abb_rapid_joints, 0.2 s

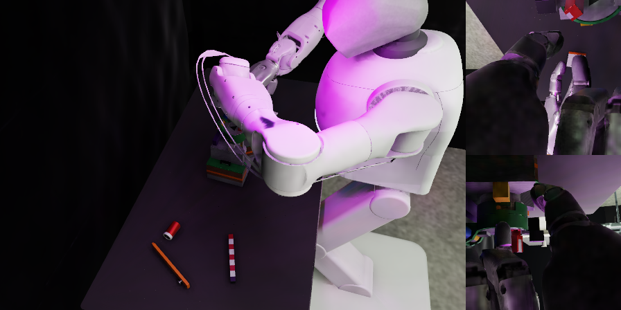R joints 98 -67 -31 115 -109 -21 5, 380 -99 182, 18 46 -87, -74 -52 -43, 37, tips -51 -70 201, -48 -116 200, -28 -77 98, -6 -78 91, 12 -85 82. L joints 103 -40 -6 99 -111 26 29, 403 11 262, -4 -2 -100, 46 -89 0, 19, tips -45 83 194, -44 108 193, -26 79 99, -6 81 93, 13 87 83. Camera 227 890 994, 16 -67 -72, -97 -22 0
T_ROB_R: MoveAbsJ [97.8,-66.8,-30.6,115.4,-108.5,-21.1,4.7], vmax, fine, tool0;
T_ROB_R: g_MoveTo 37.3;
T_ROB_R: Set_thumb [-51.4,-70.1,201.3];
T_ROB_R: Set_index [-48.3,-115.8,200.2];
T_ROB_R: Set_middle [-28.0,-77.1,98.0];
T_ROB_R: Set_ring [-6.4,-77.6,91.5];
T_ROB_R: Set_little [12.3,-84.7,81.7];
T_ROB_L: MoveAbsJ [103.5,-40.3,-6.4,99.4,-110.9,26.2,29.1], vmax, fine, tool0;
T_ROB_L: g_MoveTo 19.0;
T_ROB_L: Set_thumb [-45.3,82.6,194.3];
T_ROB_L: Set_index [-44.0,108.4,193.5];
T_ROB_L: Set_middle [-26.3,79.3,99.1];
T_ROB_L: Set_ring [-6.1,81.5,93.5];
T_ROB_L: Set_little [12.8,86.6,83.1];

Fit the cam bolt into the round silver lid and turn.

T_ROB_R: g_MoveTo 40.4;
T_ROB_R: Set_thumb [-51.2,-70.6,201.2];
T_ROB_R: Set_index [-48.1,-115.2,200.0];
T_ROB_L: MoveAbsJ [105.8,-40.7,-6.2,102.9,-112.6,28.5,26.3], vmax, fine, tool0;
T_ROB_L: g_MoveTo 21.2;
T_ROB_L: Set_thumb [-45.3,82.7,194.3];
T_ROB_L: Set_index [-43.8,107.5,193.1];
